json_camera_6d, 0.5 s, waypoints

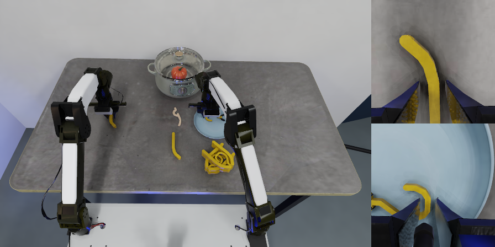R 96 -36 1044, 0 58 82, -100 -2 1, 17. L -347 -35 1041, -2 65 76, -100 0 -2, 27. Camera 852, 2 -57 -82
{"right": {"position": [0.096, -0.036, 1.044], "rotation": [-0.025, 0.816, -0.578, -1.000, -0.022, 0.012], "gripper": 0.017}, "left": {"position": [-0.347, -0.035, 1.041], "rotation": [0.011, 0.759, -0.652, -1.000, -0.001, -0.019], "gripper": 0.027}}

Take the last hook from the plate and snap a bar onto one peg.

{"right": {"position": [0.096, -0.036, 1.044], "rotation": [-0.027, 0.816, -0.577, -1.000, -0.024, 0.013], "gripper": 0.000}, "left": {"position": [-0.347, -0.035, 1.041], "rotation": [0.011, 0.758, -0.652, -1.000, -0.001, -0.019], "gripper": 0.000}}
